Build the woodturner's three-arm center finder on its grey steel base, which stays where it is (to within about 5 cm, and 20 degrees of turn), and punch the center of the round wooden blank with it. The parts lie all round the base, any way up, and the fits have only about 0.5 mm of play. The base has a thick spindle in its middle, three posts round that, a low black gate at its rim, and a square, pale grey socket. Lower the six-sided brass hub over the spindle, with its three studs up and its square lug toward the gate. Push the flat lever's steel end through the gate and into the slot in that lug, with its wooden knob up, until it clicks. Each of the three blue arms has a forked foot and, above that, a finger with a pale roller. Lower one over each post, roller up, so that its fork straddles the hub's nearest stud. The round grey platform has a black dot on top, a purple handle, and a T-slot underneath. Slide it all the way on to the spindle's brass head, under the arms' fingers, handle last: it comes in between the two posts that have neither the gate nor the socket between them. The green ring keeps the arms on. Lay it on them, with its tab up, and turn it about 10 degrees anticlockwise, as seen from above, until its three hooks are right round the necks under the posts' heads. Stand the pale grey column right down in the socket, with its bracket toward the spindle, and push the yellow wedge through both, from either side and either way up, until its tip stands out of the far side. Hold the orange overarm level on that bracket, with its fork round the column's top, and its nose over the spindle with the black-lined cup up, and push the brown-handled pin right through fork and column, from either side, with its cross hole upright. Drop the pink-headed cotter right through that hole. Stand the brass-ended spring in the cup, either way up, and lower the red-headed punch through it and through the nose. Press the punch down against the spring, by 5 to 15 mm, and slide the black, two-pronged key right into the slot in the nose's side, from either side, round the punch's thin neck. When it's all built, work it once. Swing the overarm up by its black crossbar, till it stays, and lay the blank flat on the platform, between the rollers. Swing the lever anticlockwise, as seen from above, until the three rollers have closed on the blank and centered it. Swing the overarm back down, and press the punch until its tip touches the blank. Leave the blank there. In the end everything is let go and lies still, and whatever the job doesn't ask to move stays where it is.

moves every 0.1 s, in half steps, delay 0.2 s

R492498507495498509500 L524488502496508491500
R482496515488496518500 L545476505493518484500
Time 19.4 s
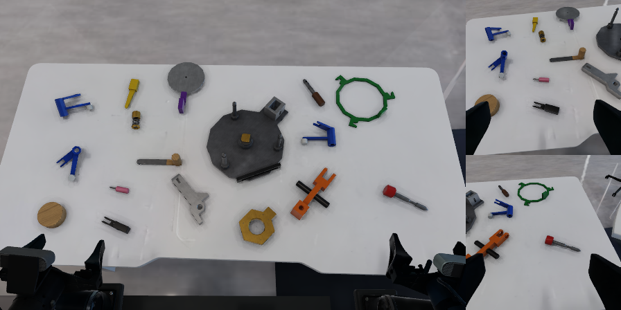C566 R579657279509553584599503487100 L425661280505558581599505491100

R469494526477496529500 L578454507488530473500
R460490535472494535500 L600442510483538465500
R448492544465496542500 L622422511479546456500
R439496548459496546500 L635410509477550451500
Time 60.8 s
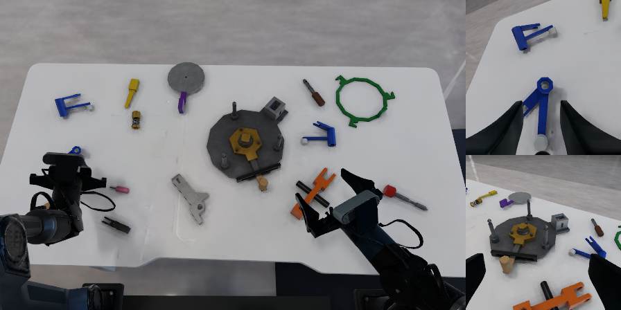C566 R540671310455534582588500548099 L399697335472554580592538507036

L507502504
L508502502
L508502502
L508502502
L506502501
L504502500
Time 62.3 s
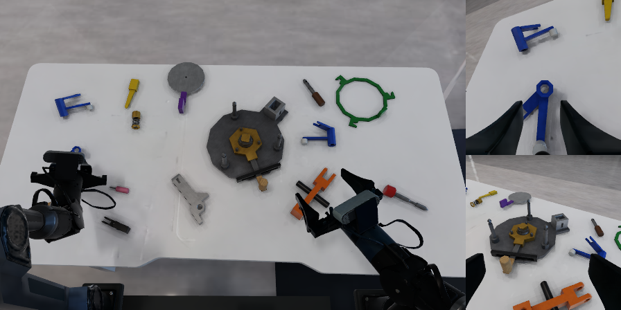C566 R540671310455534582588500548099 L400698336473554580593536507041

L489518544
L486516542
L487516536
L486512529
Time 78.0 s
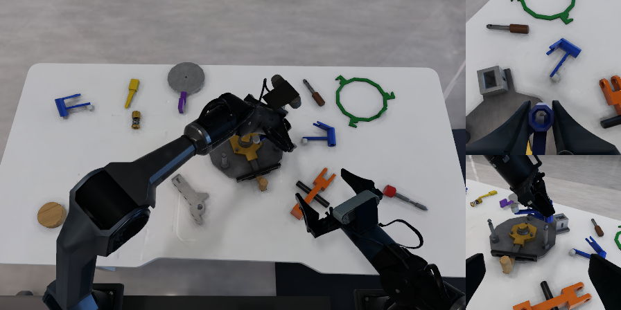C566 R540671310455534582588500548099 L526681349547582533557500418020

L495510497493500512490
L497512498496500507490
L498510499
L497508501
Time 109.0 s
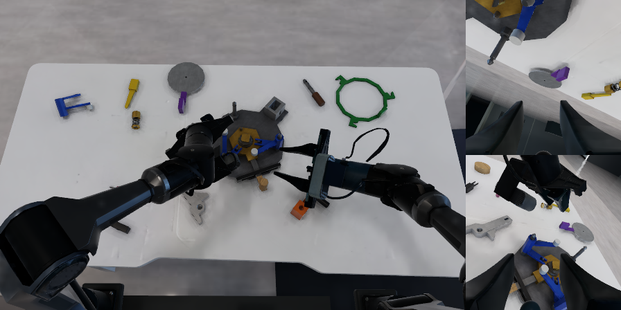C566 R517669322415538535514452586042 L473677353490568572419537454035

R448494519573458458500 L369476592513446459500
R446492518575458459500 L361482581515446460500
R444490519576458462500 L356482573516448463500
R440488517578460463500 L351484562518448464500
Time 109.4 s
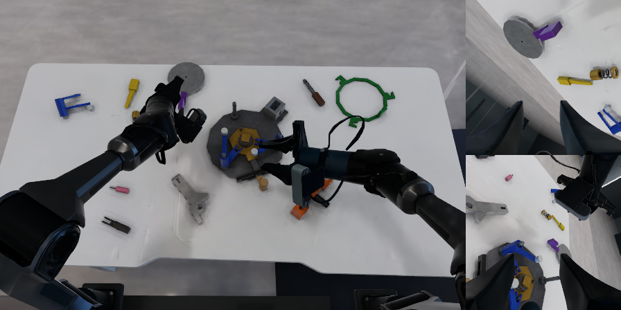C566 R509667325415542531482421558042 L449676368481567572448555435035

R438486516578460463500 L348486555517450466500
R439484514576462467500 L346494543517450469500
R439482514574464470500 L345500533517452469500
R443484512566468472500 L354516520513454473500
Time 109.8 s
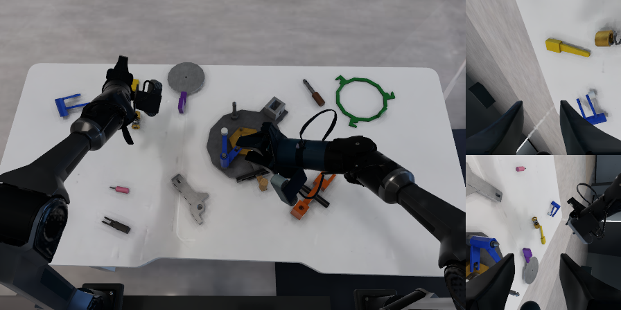C566 R498664326415545529457410512042 L423677376472567569479566428035

R446486511562472475500 L363526511509458475500
R449496513546480482500 L394546501502466480500
R447508517533486486500 L422560496497474485500
R454516518518494492500 L445558499497482489500
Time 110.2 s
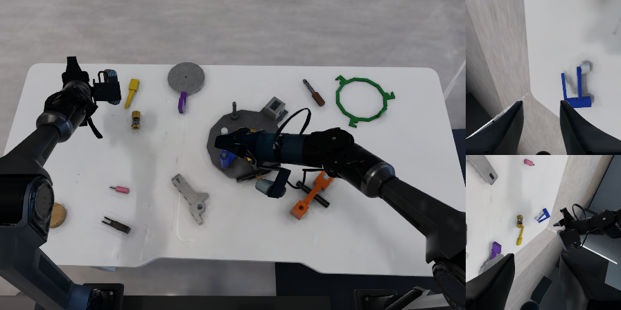C566 R489661327415545528448419473042 L398684376464569562507568427035

R460518519509500496500 L459552507498488492500
R475512516504504497500 L471536518500494496500
R486506513 L478522527
R492500510 L488502525
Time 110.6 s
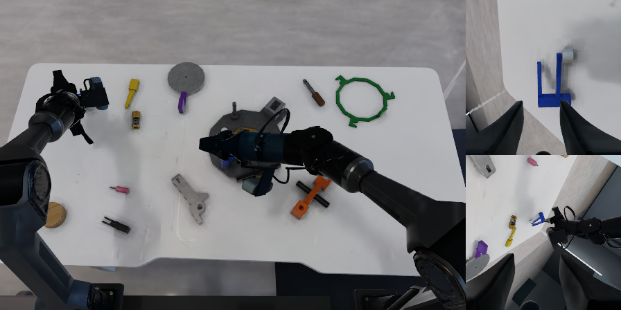C566 R482664329415545527447422466042 L391696375463575555517564425035

R495498509 L493488521506500501500
R496498507 L496480516506500501500
R496500507 L497478514506500501500
R497500505 L497480514506500501500
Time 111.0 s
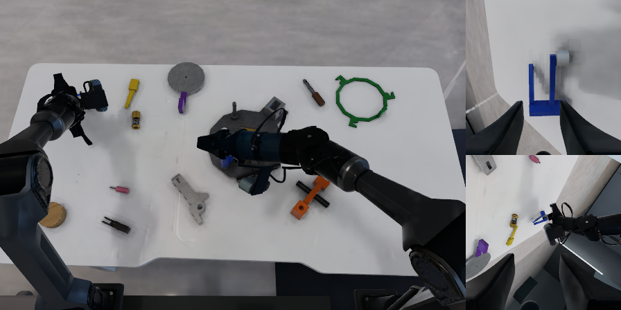C566 R482664329416545529447423465042 L390699377463575555517564425035

L497480514506500501500
L499484511
L499488506
L499492502
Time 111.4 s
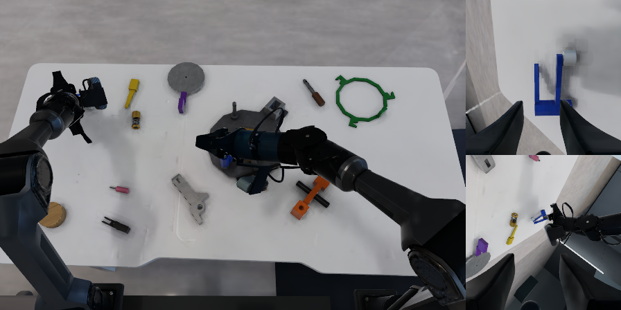C566 R482664330416546530446423466042 L390698378463574556517565426035

L499494502
L499496502
L499496502
hold
hold
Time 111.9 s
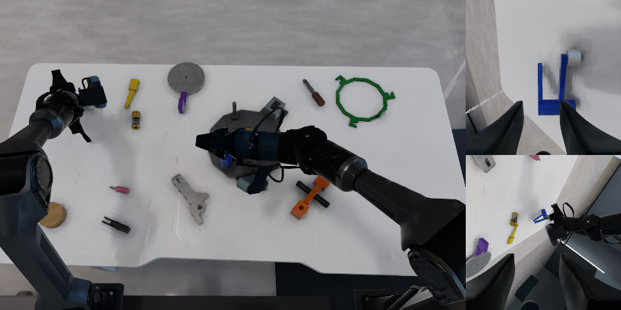C566 R482664330416546530446423466042 L389697378463573557517565426035

hold
L494508510
L487516520
L481530526
L481544526
L483548523
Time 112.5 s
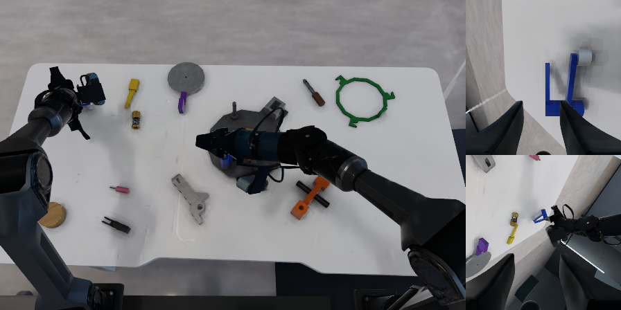C566 R482664330416546530446423466042 L388697381462572558517567428035

L486544522
L489536517
L490530513
L493524508
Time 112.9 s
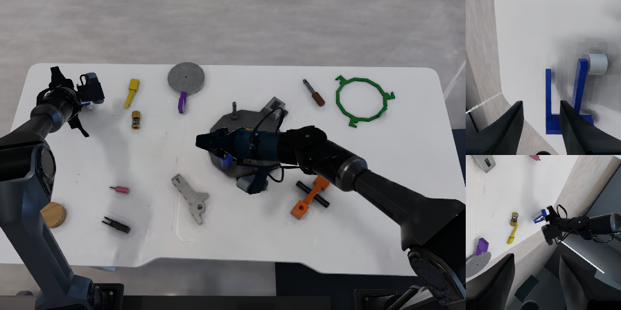C566 R482664330416546530446423466042 L385703385462573558517567427035

L495520504
L499518502
L500516500
L501514498
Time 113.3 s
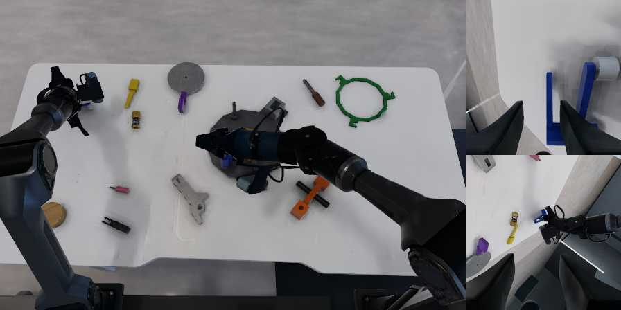C566 R482664330416546530446423466042 L384704387462573558517567428035

L501514498
L501514498
L501512498
L501510498
L501506498
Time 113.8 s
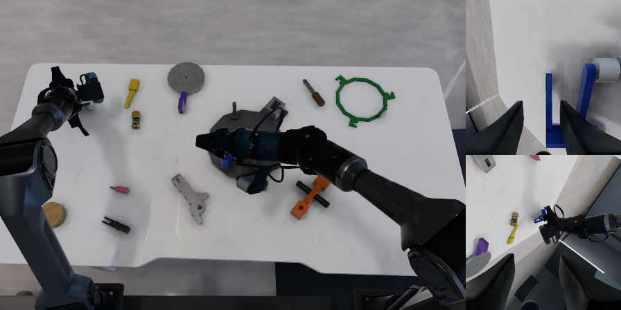C566 R482664330416546530446423466042 L384705386463573557517566427035

L501504498
L501504498
L501504498
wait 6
L501502498499500502465
L501502498499500502465
L500500500500500500480
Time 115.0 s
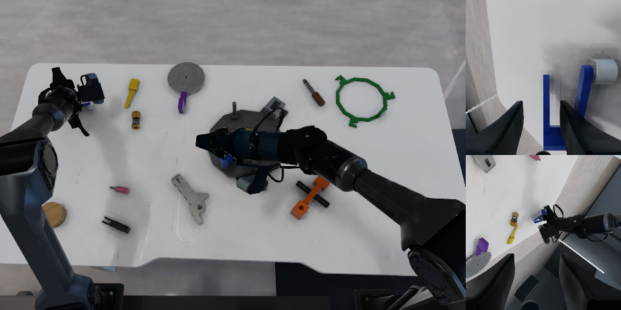C566 R482664330416546530446423466042 L384706386463573557517566427021

L498496499502500501495
L498496499502500501495
L500496500502500501495
hold
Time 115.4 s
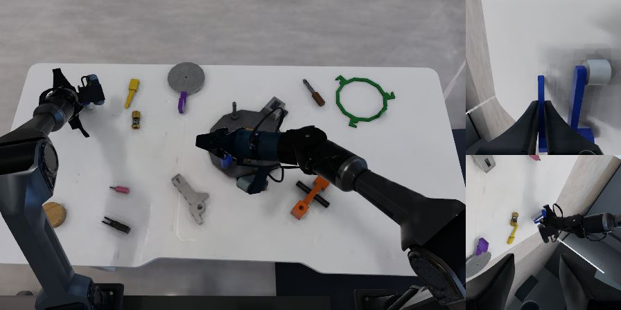C566 R482664330416546530446423466042 L384707386462573557517566427006

hold
hold
hold
hold
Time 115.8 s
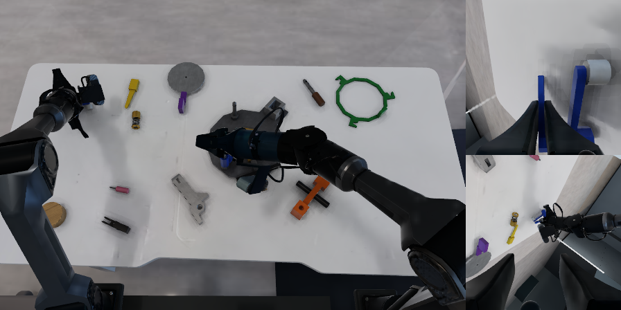C566 R482664330416546530446423466042 L383707386462573557517566427006

hold
L500482500
L499466502
L515438506507500495495
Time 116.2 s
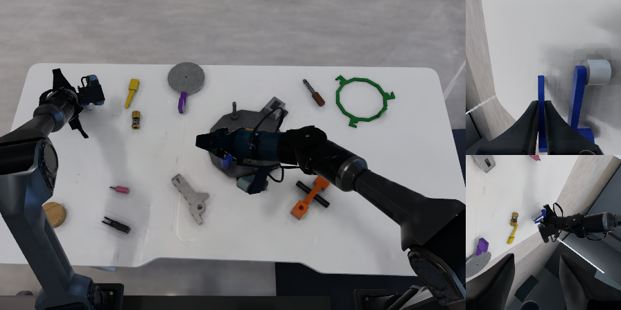C566 R482664330416546530446423466042 L384706386462573557516566427006

L530420512515500490495
L573408520532504472495
L616408526545510456495
L651418517546516441495
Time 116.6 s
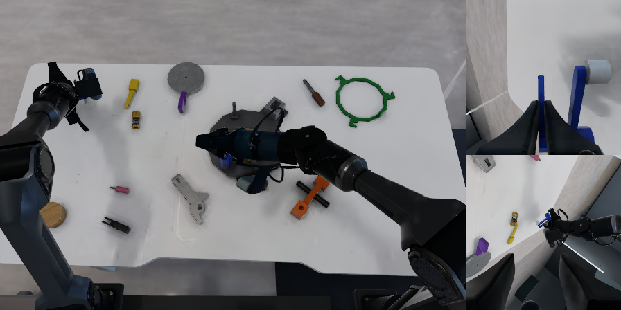C566 R482664330416546530446423466042 L387695387466571562520570431006

L665422507544520433495
L667428488533522432495
L667430476528524429495
L664438456516526426495
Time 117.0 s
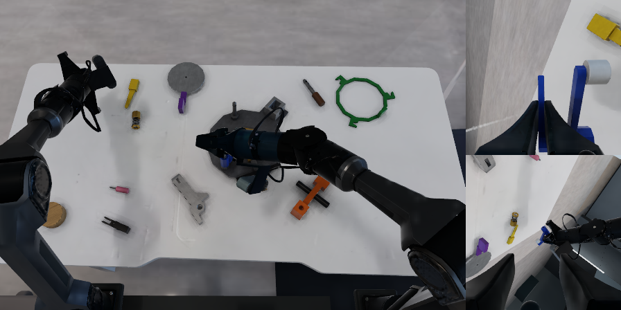C566 R482664330416546530446423466042 L412683388494560580539575447006

L663442442509528427495
L656448424500530427495
L653452414494532428495
L641456402485534432495
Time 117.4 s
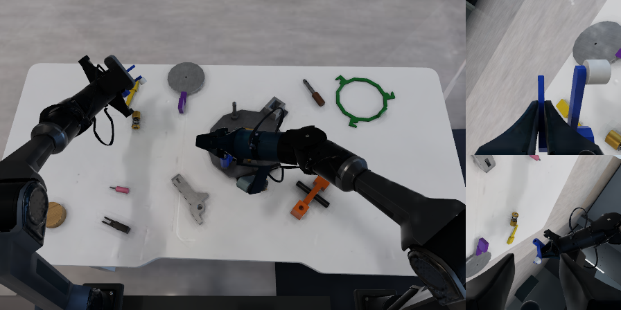C566 R482664330416546530446423466042 L438674379528550582559559444006

L631460396480534436495
L612466397476532445495
L598472401474530451495
L578476413476524461495
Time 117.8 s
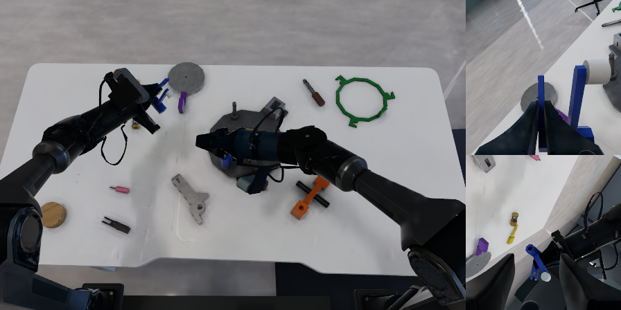C566 R482664330416546530446423466042 L459668363558541570564530429006

L564480421477522467495
L550484434481518473495
L542486441481516476495
L528488463488510484495
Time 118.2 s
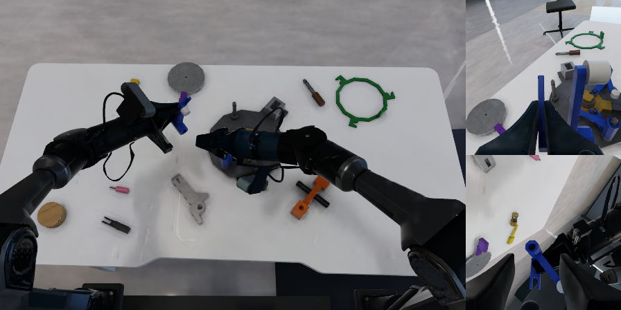C566 R482664330416546530446423466042 L470665349573537557558508419006

L517490482495506493495
L510492494
L507494499
L504494500
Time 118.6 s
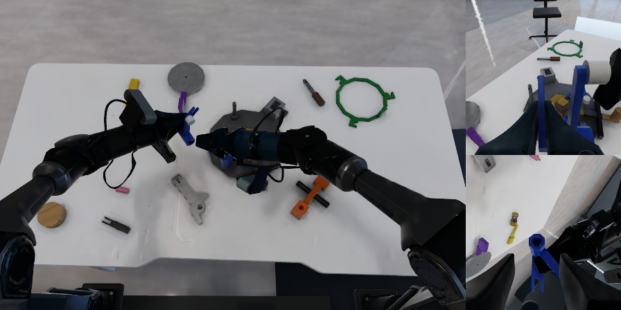C566 R482664330416546530446423466042 L473664345578536552555500417006

L504494500
L504494500
L504494500
L502496501
L501496503
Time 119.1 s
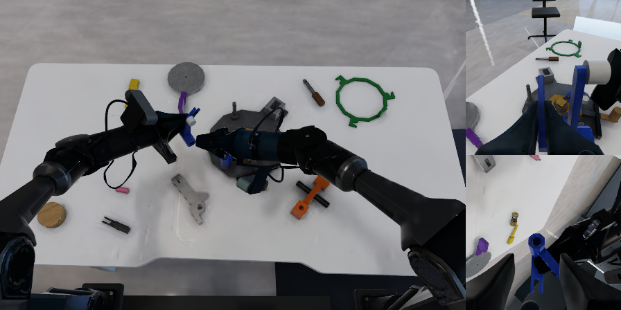C566 R482664330416546530446423466042 L474664344578536551555500416006

L501496503
L501496503
L499498502
L499498502
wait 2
R490510501
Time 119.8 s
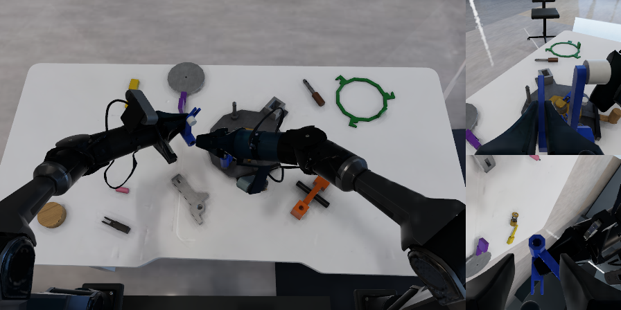C566 R482664330416546530446423466042 L474664344578535551555500416006

R477518503500498500500
R466522508
R461520513
R465516513
R468514512
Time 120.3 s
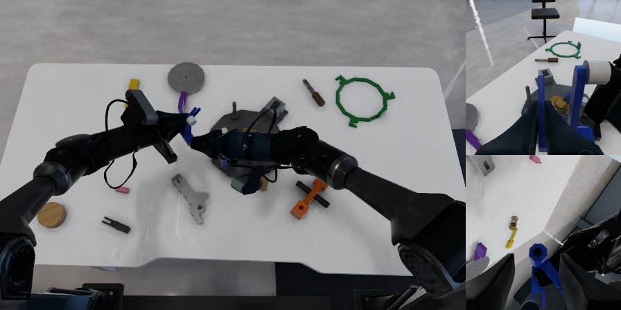C566 R477667331416546528446423466042 L474664344578535551555500416006

R475510509
R478508506
R485504506
R489502503
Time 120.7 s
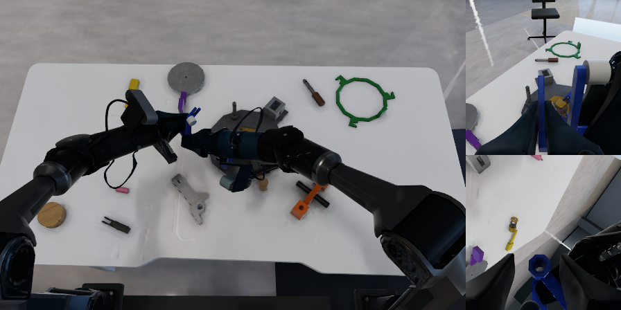C566 R473670333416547529446423466042 L474664344578535551555500416006

R495500502
hold
hold
hold
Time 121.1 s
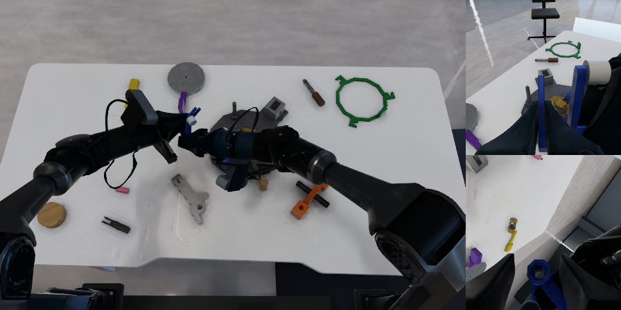C566 R472670333416547529446423466042 L474664344578535551555500416006

R497498501501500503460
R497500501501500503460
R500500500501500503474
R500500500500500500482
R501502498498500499482
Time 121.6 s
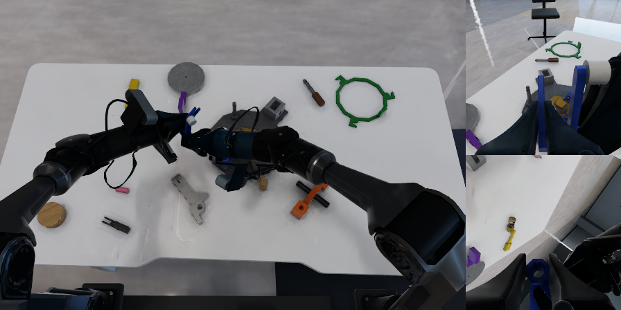C566 R471670334416545530446423465020 L474664344578535552555501416006

R501502498497500501482
hold
hold
hold
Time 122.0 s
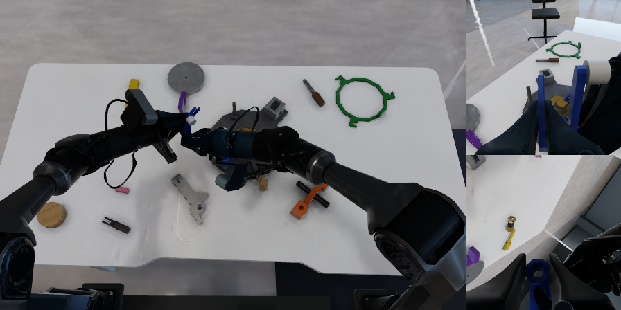C566 R471670334416545530446423465020 L474664344578535552555501416006

hold
L500502500500500500520
L499502502500500500520
L499502502502500501514
hold
L489498496
L479494488
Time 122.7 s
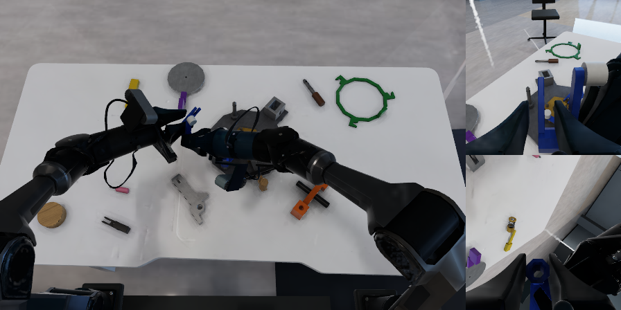C566 R471670333416545530446422467020 L474663344578535552555500416024

L460486473
L443484462
R507492508499506502490 L429472492510488506500
R515486515494514503490 L422460530524474511500
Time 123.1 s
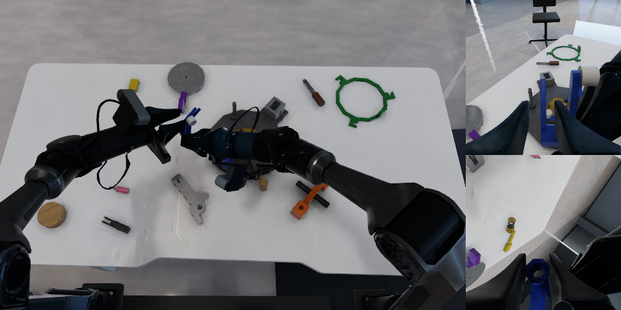C566 R471670333416545529447422466020 L469659342578533553555501417024

R515476538484528512490 L408448570534456517500
R517466564476544519490 L395440595541442521500
R521456590469560526490 L375434602541432525500
R523452602464568532490 L361436597536426527500
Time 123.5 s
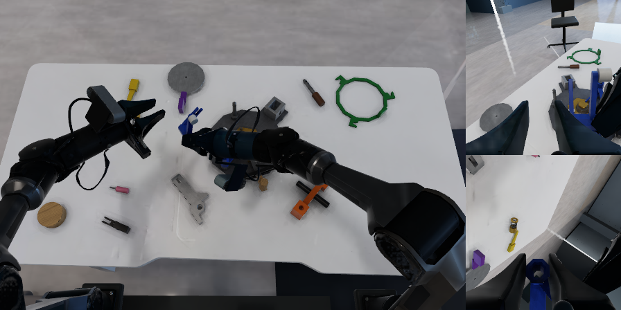C566 R472670336417545533447419477020 L456651349565527571569517430024

R530460603459572537490 L344446578523422529500
R535468602456572537490 L334456561511418529500
R539474595454572538490 L337478533492422527500
R542476590453570543490 L348498510477426524500
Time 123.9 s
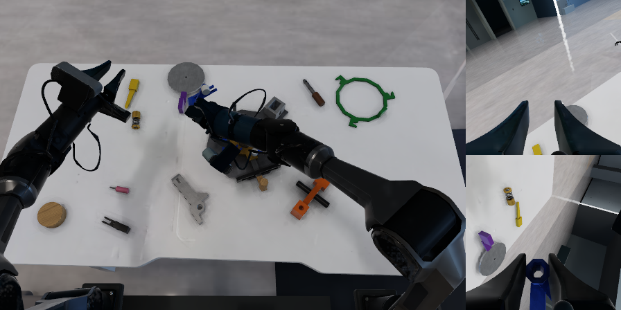C566 R475664351426540554460409513020 L433640363527519594587536468024

R545480580452570544490 L382524482460442514500
R546484574454568545490 L415544464449458509500
R546490565453568547490 L466556449443480496500
R548494558453566547490 L512560441438502488500
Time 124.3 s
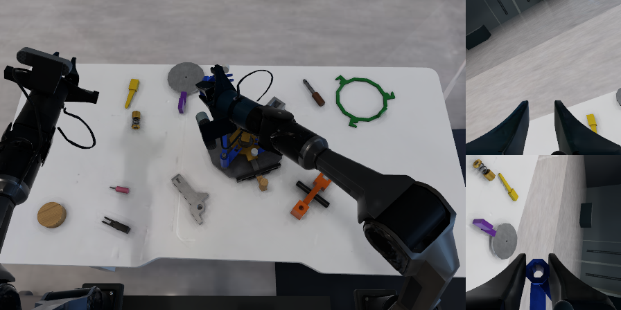C566 R480662363440541569492412546020 L412641363489535593591542495024

R548500550455566548490 L568548435441528479500
R547504542455564548490 L602534431447544473500
R545508534454564550490 L630508430461560471500
R542510528452564549490 L642488430471570470500
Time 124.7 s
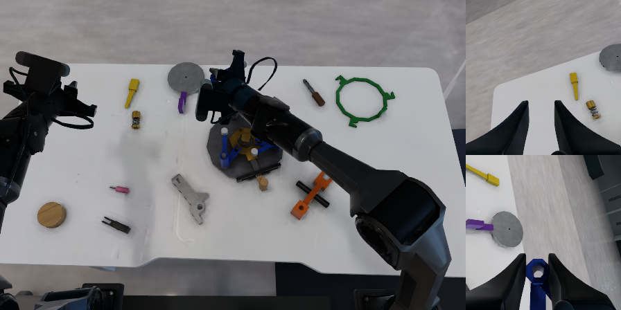C566 R486663371455547576532429563020 L419648353501563577593527476024

R539514520451562551490 L634470435484570471500
R536518513452562549490 L625458439494568474500
R531522506454558545490 L603454447501558478500
R525522500457556545490 L585456454503550481500
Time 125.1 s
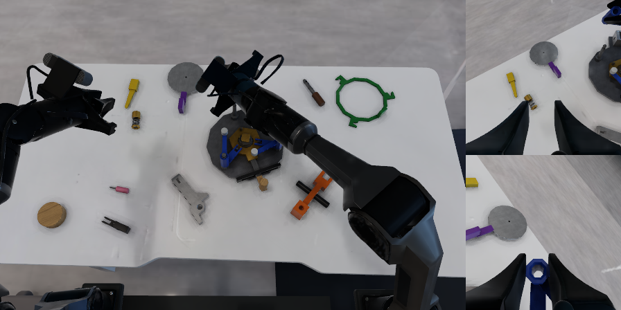C566 R491666374467557575569460560020 L441644344539567563582506443024

R521524496463550539490 L573454456507544483500
R517524494464546535490 L568452456510544483500
R514532496476532523490 L546468466508532490500
R511542497485522515490 L526484478505520496500
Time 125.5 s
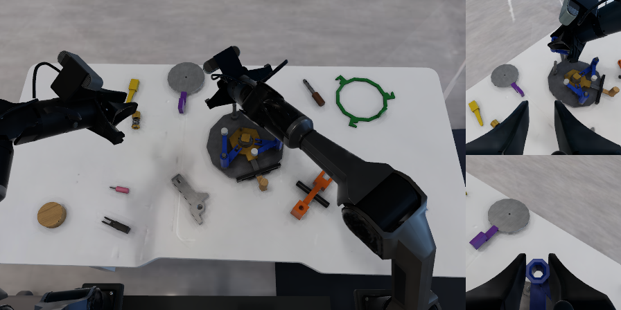C566 R494671373475567569590490543020 L453636337560559554567500426024

R509542500493512508490 L511496488500510500500
R508540502498506503490 L507500492500506500500
R504520505 L505502491500506500500
R505504507 L505502491499506502500
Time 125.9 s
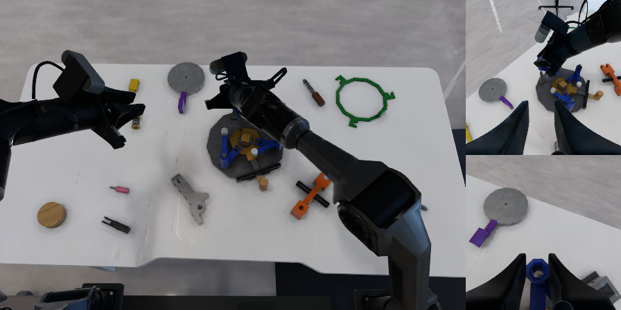C566 R495679372477571566594498535020 L456634336564557551562500422025

R505494507 L504502493
R505490507 L502502497
R505492507
R505492507
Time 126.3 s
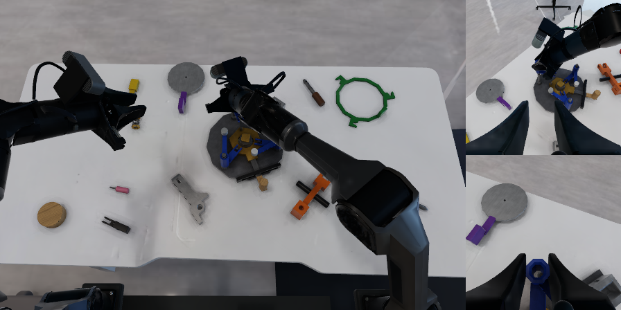C566 R495681372477571566594499535020 L456634335566557550561500420025

R504492505
R503492504
R501494503
R499494502
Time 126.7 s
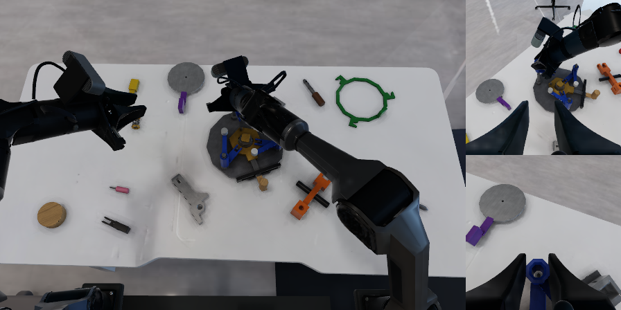C566 R496680372477571567594498534020 L456634335566557550560500420025

R499494502
R499494502
R500496500
R500496500
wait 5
R500498500503500504490
R500496500506500506490
R500506500504500505490
R501514498
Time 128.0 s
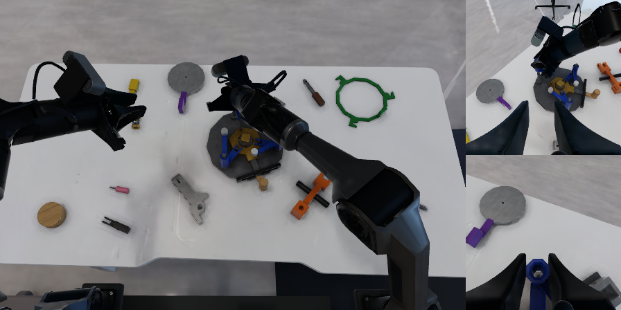C566 R495680373476569568594499534020 L456634335565557550560500420025

R501516498
R504518497
R504520497
R504522497
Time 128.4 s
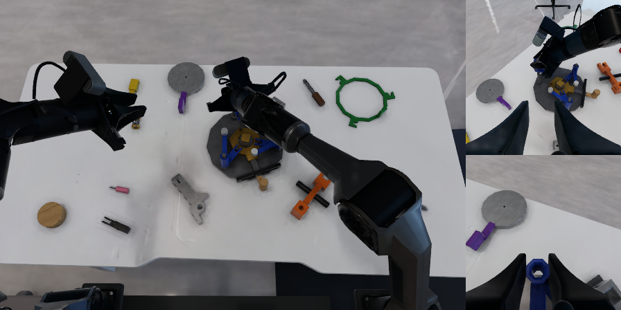C566 R495680373475567569594500534020 L456634335565557550560500420025

R501522498
R501526498
R502532497
R502534497
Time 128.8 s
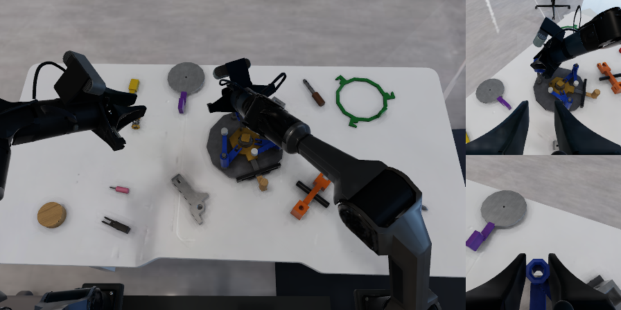C566 R495681373474567570594500534020 L456634335565557550560500420025

R502538497495500497490
R502540497495500497490
R502538497
R502542497
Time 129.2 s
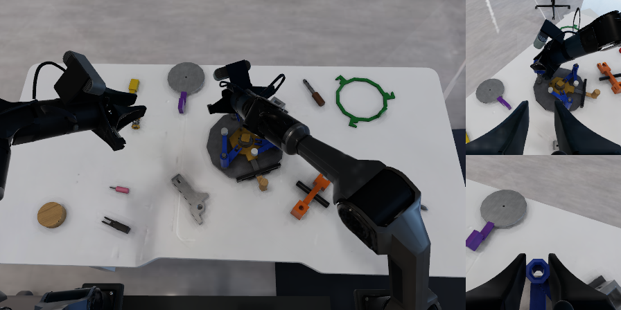C566 R495682373474566570594500534020 L456634335565557550560500420025

R502548497496500495490
R503550495494500494490
R506556494492502493490
R505562491492500493490
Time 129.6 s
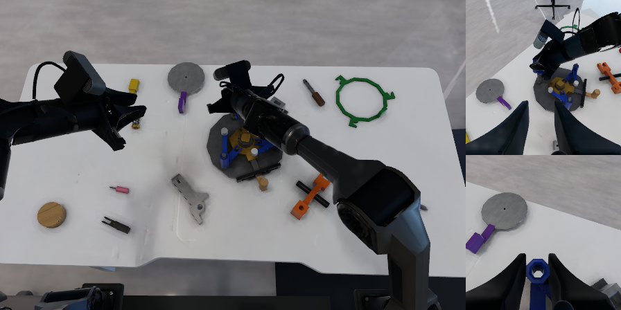C566 R495682374473564572594501534020 L456634335565557550560500420025

R506564490490502494490
R506570490490500494490
R509576489489502491490
R509578489489502491490
